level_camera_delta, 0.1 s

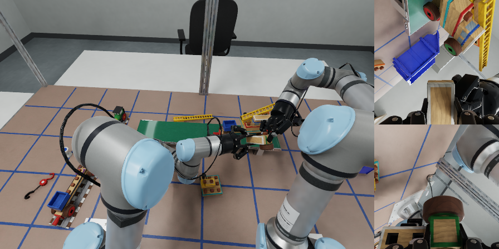R 318 597 470, -57 34 -75, 39 -69 -61, 32. L 271 625 487, 92 21 34, -10 -69 71, 31. Camera 897, 1 74 67, 100 -1 0

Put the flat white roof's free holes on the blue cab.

R500500500500500500473 L500500500500500500469
